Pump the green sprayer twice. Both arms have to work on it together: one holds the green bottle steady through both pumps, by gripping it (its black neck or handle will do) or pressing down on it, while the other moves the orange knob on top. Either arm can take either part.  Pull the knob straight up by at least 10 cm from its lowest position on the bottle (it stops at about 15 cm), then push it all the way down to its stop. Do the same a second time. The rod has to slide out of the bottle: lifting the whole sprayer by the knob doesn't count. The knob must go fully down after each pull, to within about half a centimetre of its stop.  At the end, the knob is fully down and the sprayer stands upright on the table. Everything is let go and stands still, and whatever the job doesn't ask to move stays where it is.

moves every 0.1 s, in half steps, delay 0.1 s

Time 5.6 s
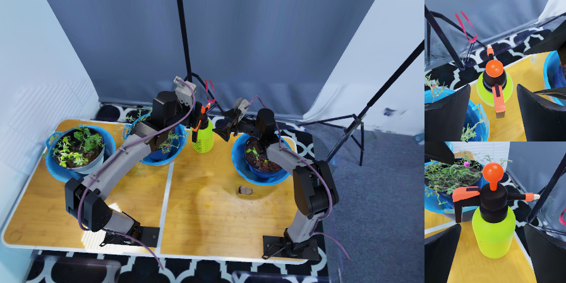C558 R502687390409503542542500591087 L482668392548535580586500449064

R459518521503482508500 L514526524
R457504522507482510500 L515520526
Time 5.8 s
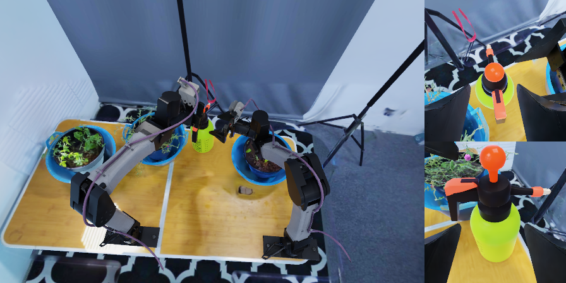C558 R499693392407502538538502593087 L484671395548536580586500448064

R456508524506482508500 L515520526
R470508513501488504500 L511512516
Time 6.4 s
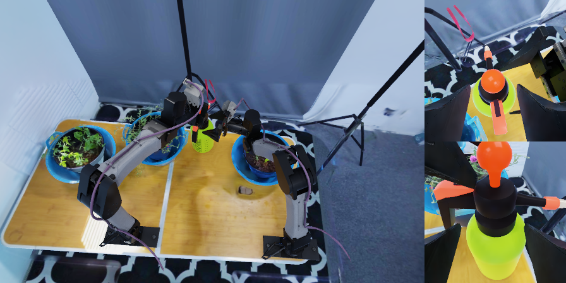C558 R491697395404498528528502596087 L487678399548538579586500448064

R481494515 L509486516
R483490514 L506480515
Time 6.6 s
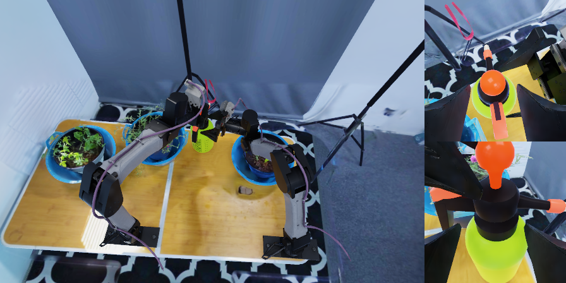C558 R489699395404497527527502596087 L487680400548539579586500448064

R483488514 L507476517505500497500
R481486515 L507474517505500497500
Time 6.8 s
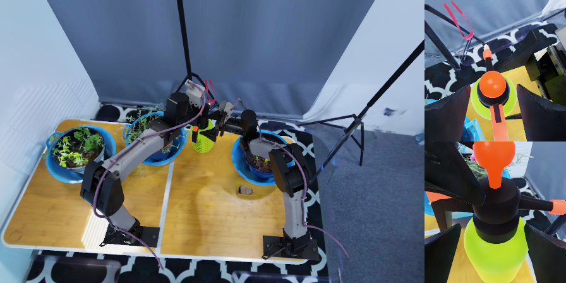C558 R488699396404497526526502596087 L487681400548539579586500448064

R483488517 L508474519507500495500
R489488515 L506468515507498495500
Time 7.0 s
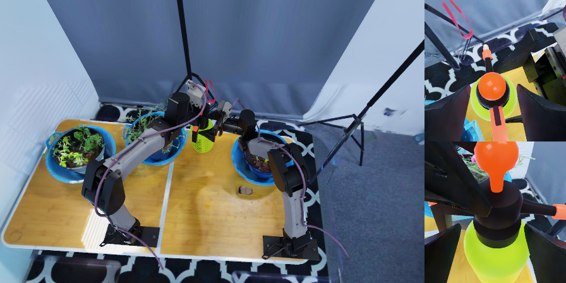C558 R486699396403497525525501597087 L488682401548540578585500448064

R495486513 L504464512507498495500
R497484514 L502464510507498495500
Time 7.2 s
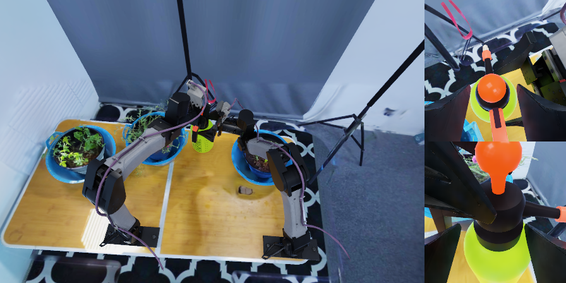C558 R485700396403497525525501597087 L488682401548540578585500448064

R499484516 L502464510507498495500
R499484516 L501466509507498495500
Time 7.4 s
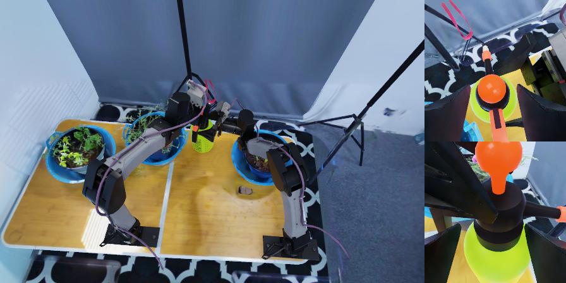C558 R485700396403497525525501597087 L488682401548539578585500448064

R499484516 L502466510507498495500
R499490513 L500472507505498497500
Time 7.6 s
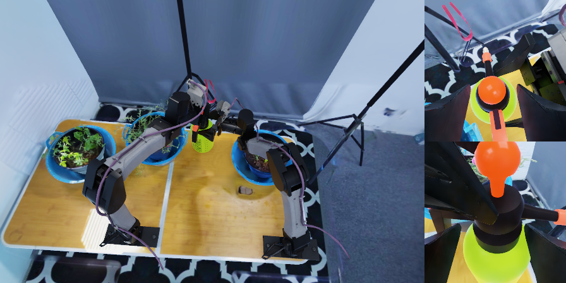C558 R485699396403496525525500597087 L489680402548538579585500448064

R501496509 L499482506
R502502506 L497494502
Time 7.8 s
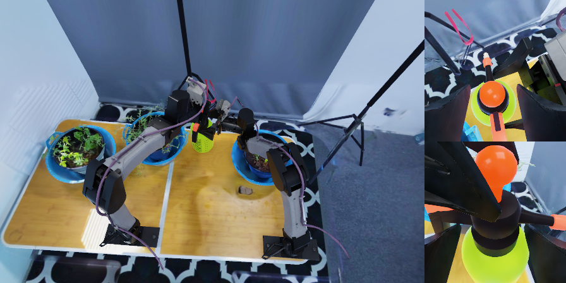C558 R485697397403495525525500597087 L489678402548536580585500448064

R501502504
hold
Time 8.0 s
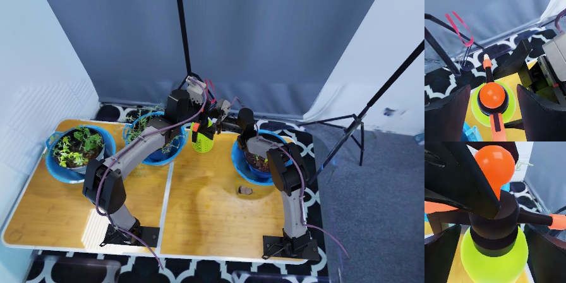C558 R485698397404496526526500597087 L489677402549536580585500448064

hold
hold
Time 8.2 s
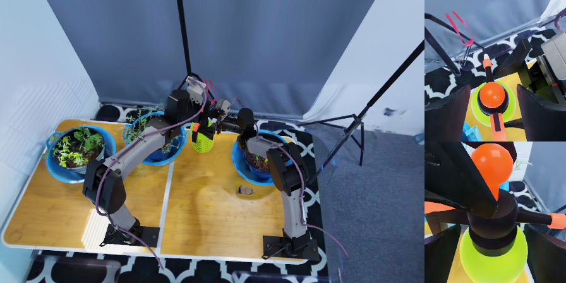C558 R485698398404496526526500596087 L489677402548536580585500448064

hold
R500500500500500500485 L498500501500500500481
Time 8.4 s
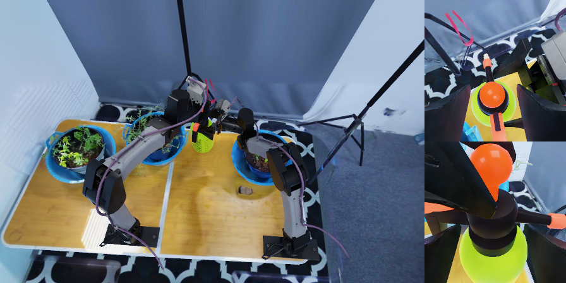C558 R485698398404496527527500596087 L489678402548536580585500448064

R500500500500500500485 L497500502500500500481
R500500500500500500465 L498500501500500500463
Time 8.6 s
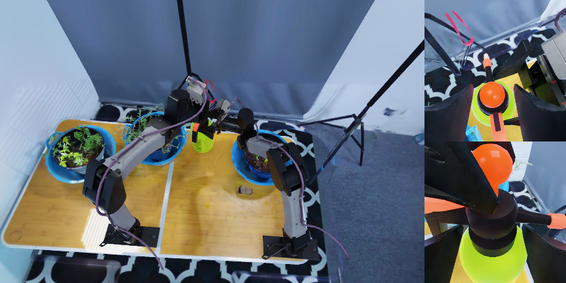C558 R485698398404496527527500596077 L489678402548536580585500448051

R500498500500500500473 L498500501500500500473
R500500500500500500486 L500500500500500500485
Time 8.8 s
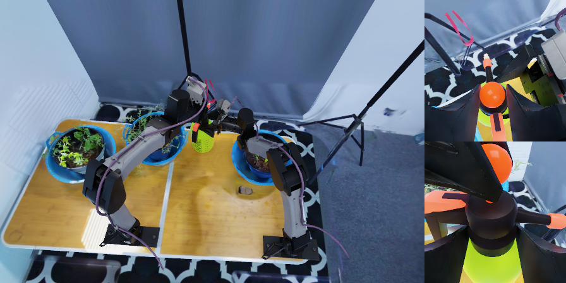C558 R485698398404496527527500596060 L489678402548536580585500448033

R501500497500500500488 L500500500500500500488
R501500497500500500488 L500500500500500500488
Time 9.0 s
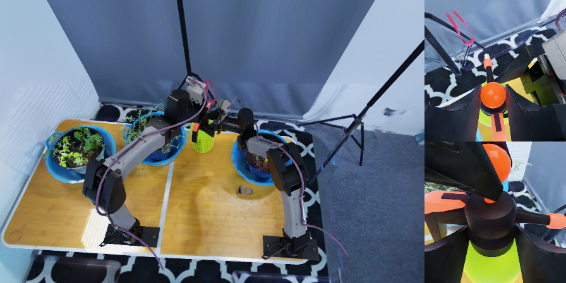C558 R485698398404496527527500596059 L489678403548536580586500448032

R501500497500500500488 L500500500500500500488
L500482500
L500464500
L500434500
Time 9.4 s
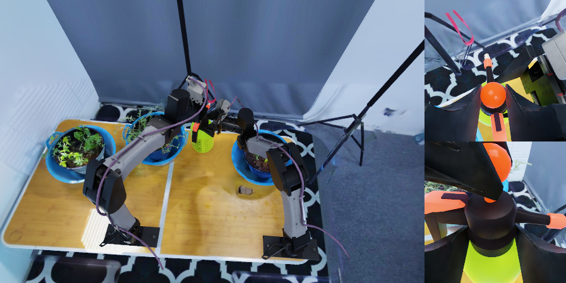C558 R485698398404496527527500596059 L489677403548537579586500448032

L500414500
L501404502
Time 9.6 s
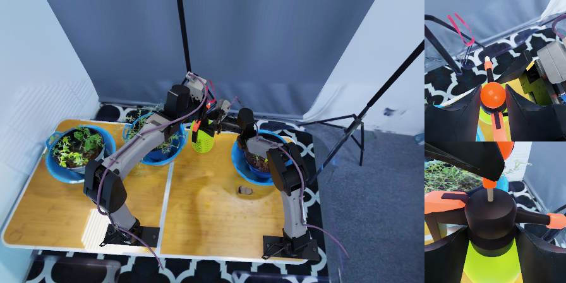C558 R485698398404496527527500596059 L489672403548538579586500448032

L501424502
L501424502
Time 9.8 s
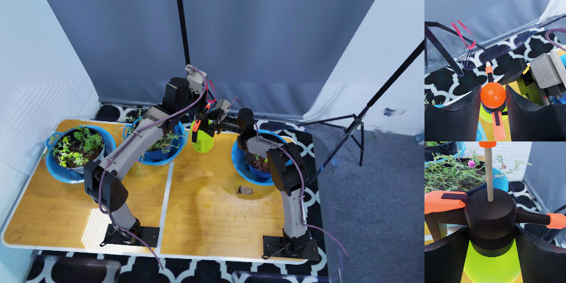C558 R485698398404496527527500596059 L489665402548538579586500448032

L501424502
L501420502505500497490
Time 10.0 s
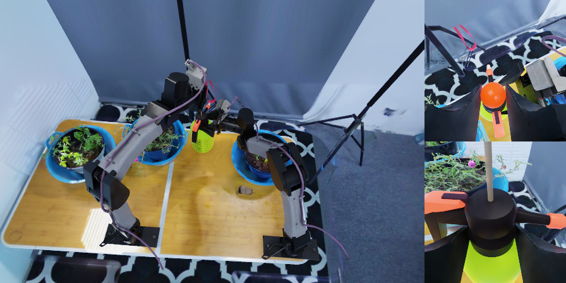C558 R485698398404496527527500596059 L489660403547539579586500448032

L502430503505500497490
L504442502505500497490
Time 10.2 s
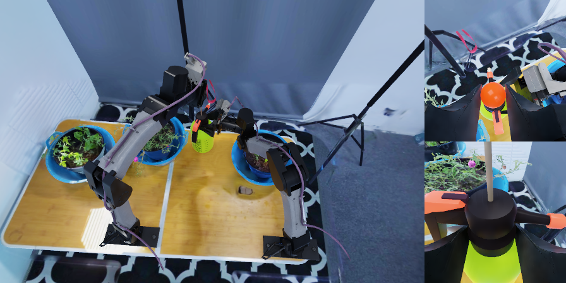C558 R485698398404496527527500596059 L489655403547539579586500448032

L502450503505500497490
L502458503505500497490
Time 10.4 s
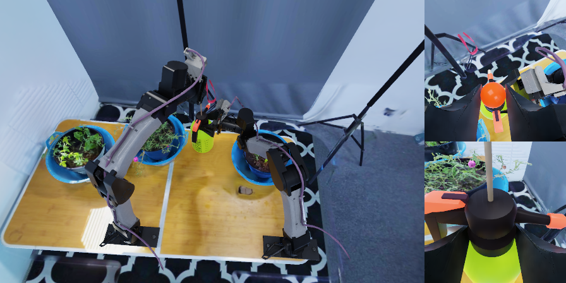C558 R485698398404496527527500596059 L489651403547539579586500448032

L502462503505500497490
L502466503505500497490
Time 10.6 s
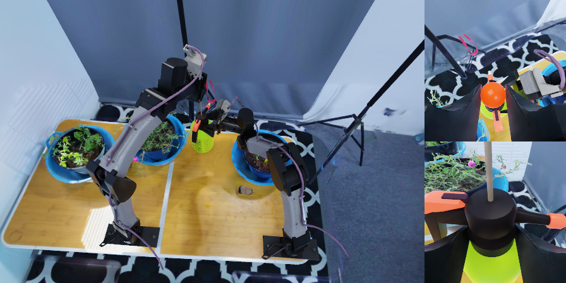C558 R485698398404496527527500596059 L489648403547539579586500448032

L502468503505500497490
L502468503505500497490
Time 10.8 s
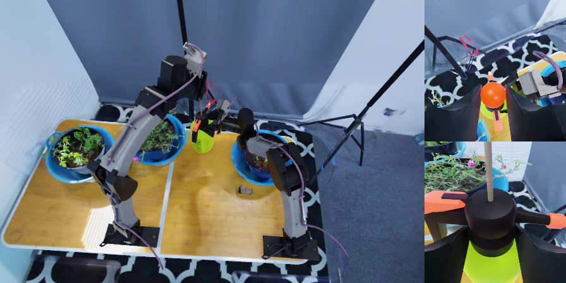C558 R485698398404496527527500596059 L489647403548539579586500448032

L502468503505500497490
L502472503505500497490
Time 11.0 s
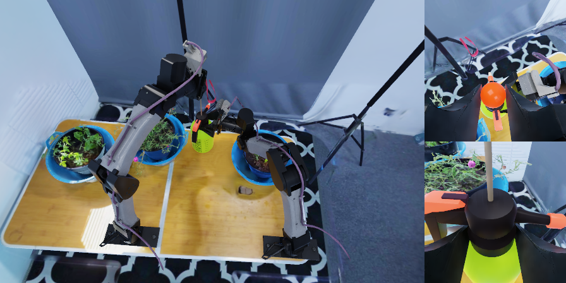C558 R485698398404496527527500596059 L489645403548539579586500448032

L502478503505500497490
L502484503505500497490
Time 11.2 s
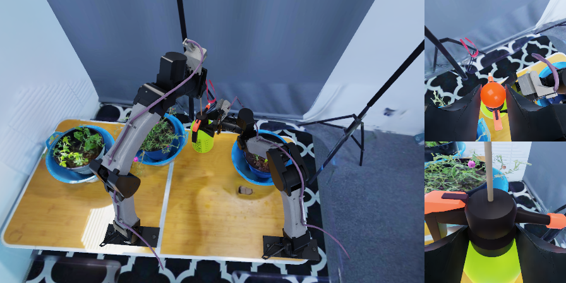C558 R485698398404496527527500596059 L489644403548539579585500448032

L502486503505500497490
L502486503
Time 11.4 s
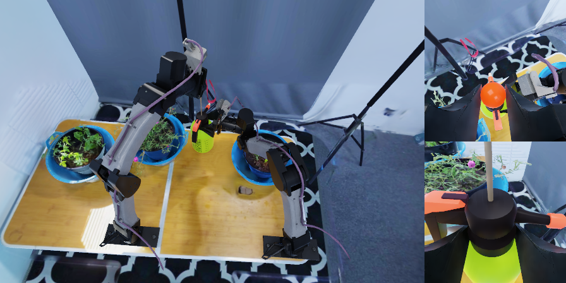C558 R485698398404496527527500596059 L489644402548539579585500448032

L502486503
L502486503
L502488503
L502490503
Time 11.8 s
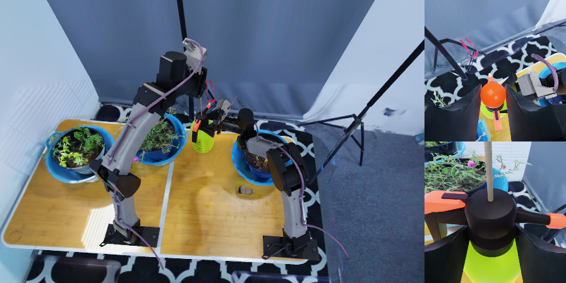C558 R485698398404496527527500596059 L489643403548538579585500448032

L501494502
hold
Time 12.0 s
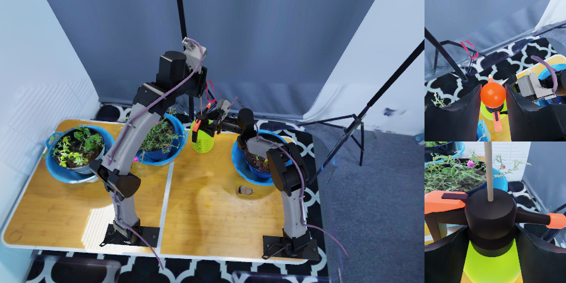C558 R485698398404496528528500596059 L489642403548537579585500448032

hold
hold
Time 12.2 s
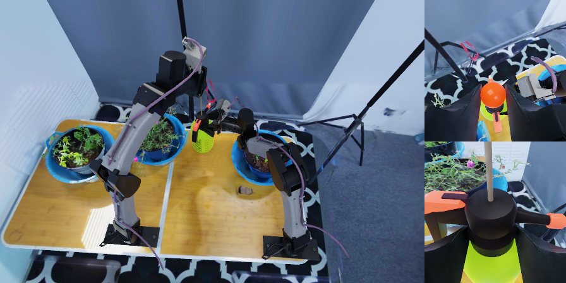C558 R485698398404496528528501596059 L489642403548537579585500448032

hold
L500524500
L498548501
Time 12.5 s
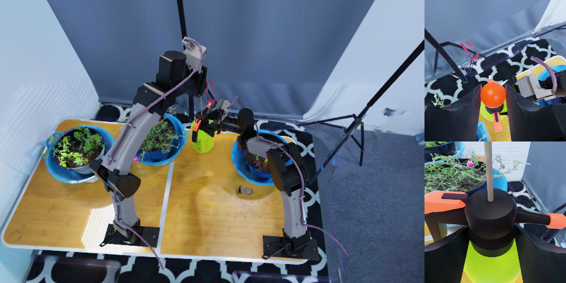C558 R485698398404496528528501596059 L490642403549536580585500448032

R498500497 L497580495
R497502495 L493610490490500507490
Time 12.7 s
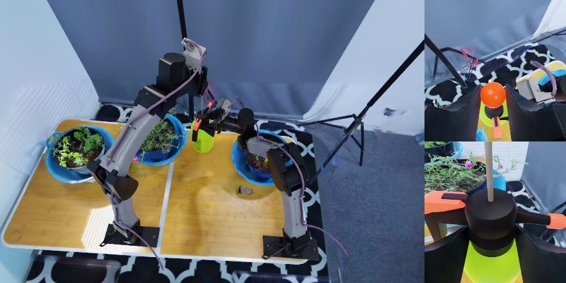C558 R485698399404496529529502596059 L490642404550531581585500447032

R497500495 L493628490487500509490
R497500495 L494608492487500509490
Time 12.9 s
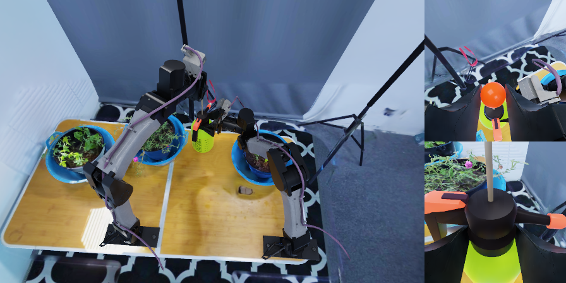C558 R485698399404496529529501596059 L490648404550530581585500447032

R497500495 L494610492487500509490
R497500495 L494618492487500509490
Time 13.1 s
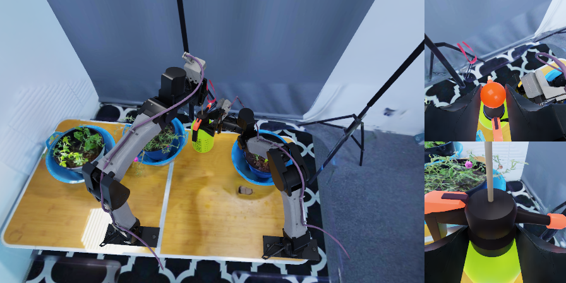C558 R486698399404496529529501596059 L490653404550530581585500447032

R497500495 L493630490487500509490
R497500495 L493608490487500509490
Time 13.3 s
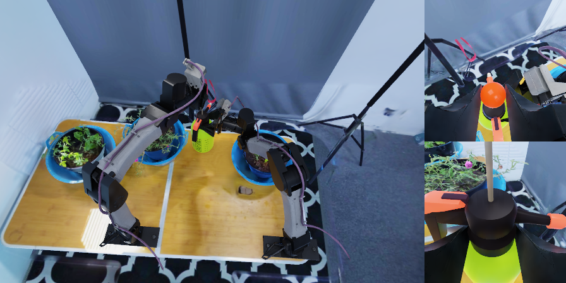C558 R486698399404496529529501596059 L490660404550530581585500447032

R497500495 L493602490487500509490
R497500495 L493596490488500508490
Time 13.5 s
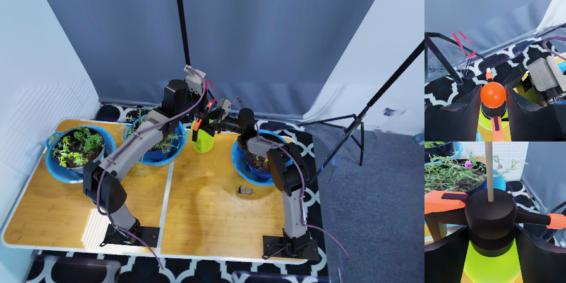C558 R486698399404496529529501596059 L490665404550531581585500447032

R497500495 L493596490488500508490
R497500495 L493588490488500508490
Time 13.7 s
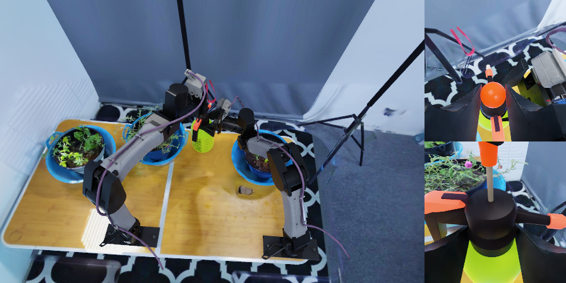C558 R486698399404496529529501596059 L490670404550531581585500447032

R497500495 L493580490488500508490
R497500495 L493574490490500507490
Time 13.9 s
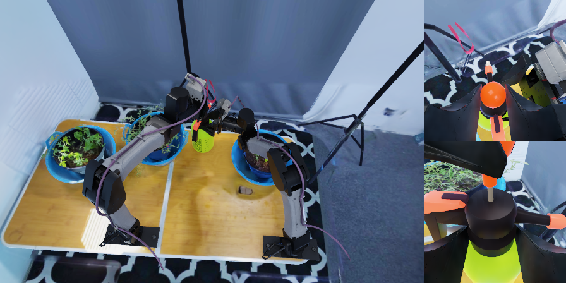C558 R486698399404496529529501596059 L490673404550531581585500447032

R495500496 L493562490490500507490
R495500496 L493538490490500507490
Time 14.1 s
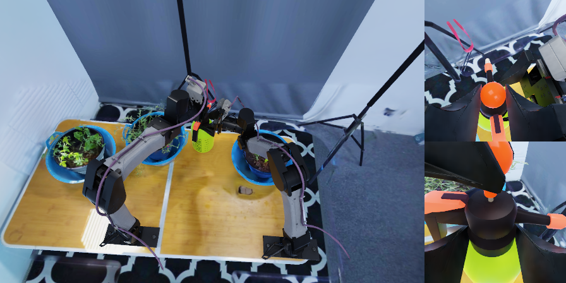C558 R486698399404496529529501596059 L490676403550532581585500447032

R495500496 L493514490490500507490
R495500496 L494514492490500507490
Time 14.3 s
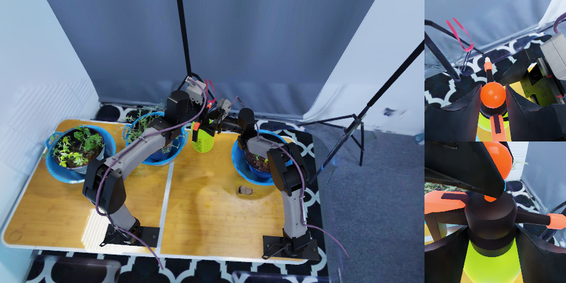C558 R486698399404496529529501596059 L490677403550532581585500448032

L495508493493500505490
L498508497
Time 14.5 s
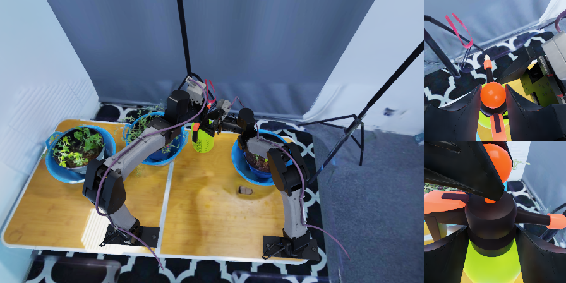C558 R485698398404496528528500596059 L489677403549534580585500448032

L498508497
L498508497
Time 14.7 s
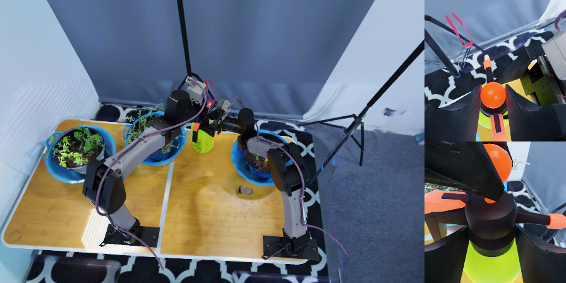C558 R485698398404496528528500596059 L489677403549535580585500448032

L498508497
L498506497
